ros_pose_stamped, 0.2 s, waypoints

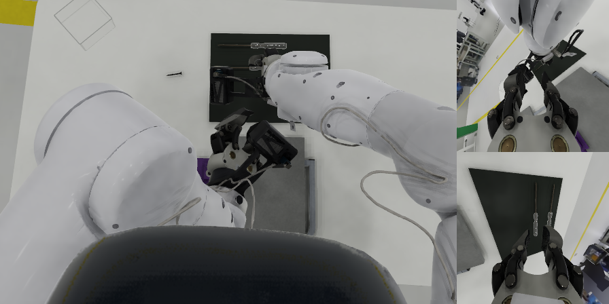R 531 -31 78, 38 25 -89, 90 10 42, 24. L 385 -11 236, 90 -16 -40, -37 -75 -55, 29. Camera 183 0 1062, 18 2 -98, 10 -100 0
right_pose: {position: {x: 0.5311, y: -0.0315, z: 0.0783}, orientation: {x: 0.630, y: 0.740, z: 0.226, w: 0.067}}
right_gripper: {position: 0.0237}
left_pose: {position: {x: 0.3851, y: -0.0105, z: 0.2355}, orientation: {x: -0.768, y: 0.331, z: -0.533, w: 0.127}}
left_gripper: {position: 0.0289}

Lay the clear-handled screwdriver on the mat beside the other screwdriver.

right_pose: {position: {x: 0.5319, y: -0.0310, z: 0.0803}, orientation: {x: 0.632, y: 0.737, z: 0.228, w: 0.068}}
right_gripper: {position: 0.0242}
left_pose: {position: {x: 0.3850, y: -0.0104, z: 0.2355}, orientation: {x: -0.768, y: 0.331, z: -0.533, w: 0.127}}
left_gripper: {position: 0.0302}
